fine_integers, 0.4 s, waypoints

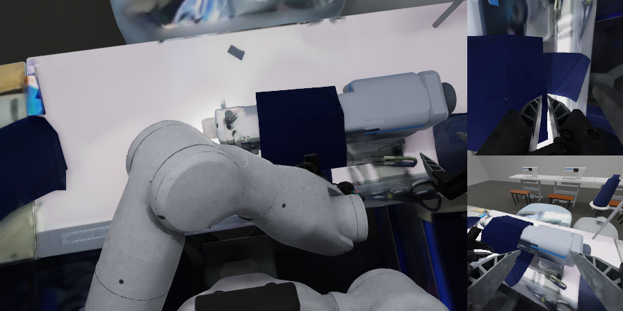R 246 -405 337, 75 30 -60, 35 -94 -2, 82. L 244 -165 185, 42 -4 -90, -91 1 -42, 9. Camera 148 3 1108, 18 -3 -98, -14 -99 0
24610,-40500,33747,-26148,-4555,-13094,8180,24423,-16499,18450,-19774,20084,-4823,860

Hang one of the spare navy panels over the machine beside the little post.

24610,-40500,33747,-26148,-4555,-13094,8180,24512,-16434,18397,-19833,20037,-4832,0
